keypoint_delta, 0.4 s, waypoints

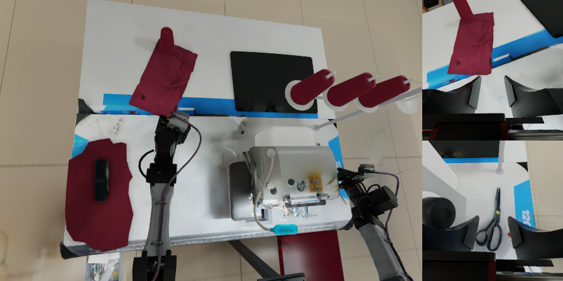R 697 759 48, -4 47 88, 100 2 4, 69. L 9 750 220, 20 38 90, 96 11 -26, 56. Camera 852, 20 96 20, 98 -20 0

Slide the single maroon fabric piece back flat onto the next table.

done
